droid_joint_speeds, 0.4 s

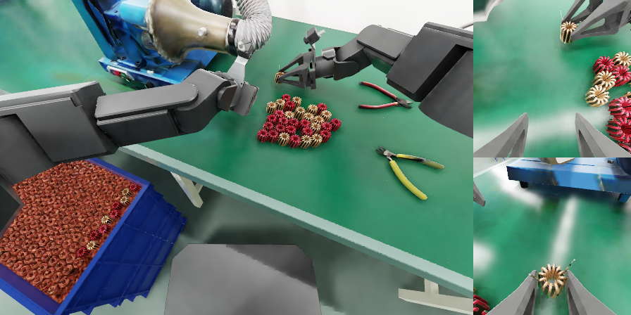R joints -70 20 80 -25 -31 69 -28, 713 -110 38, 14 91 -38, 99 -15 1, 28. L joints 59 -26 -82 105 61 43 -41, 607 3 57, 64 -43 -64, -56 -83 0, 47. Torso joints 120. Base. Camera 220 24 407, 50 0 -87, 1 -100 0

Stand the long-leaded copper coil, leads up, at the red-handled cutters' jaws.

[0.02, 0.04, 0.02, -0.05, 0.05, -0.01, -0.11, 0.83, 0.00, 0.00, 0.00, 0.00, 0.00, 0.00, 0.00, 0.52, 0.000, 0.000, 0.000, 0.000]
